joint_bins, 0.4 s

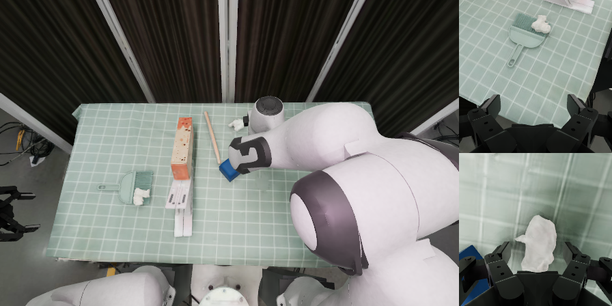R joints 20 23 -1 -135 1 158 -39, 476 -82 23, -1 0 -100, 22 -98 0, 68. L joints 15 -11 55 -146 -16 118 95, 195 555 179, 23 -44 -87, -89 -46 0, 85. Camera 110 1 915, 38 2 -93, 6 -100 1

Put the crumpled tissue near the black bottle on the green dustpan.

127 128 129 128 127 128 128 194 128 128 128 128 128 128 128 254
